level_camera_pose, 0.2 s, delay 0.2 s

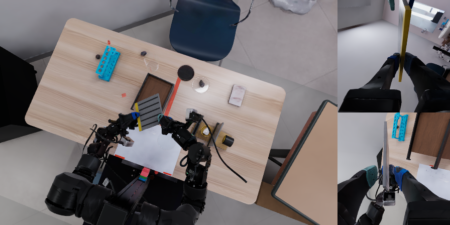R -23 836 106, -62 44 65, 54 84 -5, 25. L -114 892 122, 79 -48 38, 53 84 -4, 5. Camera 1137, 0 99 14, 100 0 0
R494709276438544565554584495025 L472723281579452538553584496005

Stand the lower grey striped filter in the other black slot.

R492711279437544565554584496024 L472723281579452538553584496000
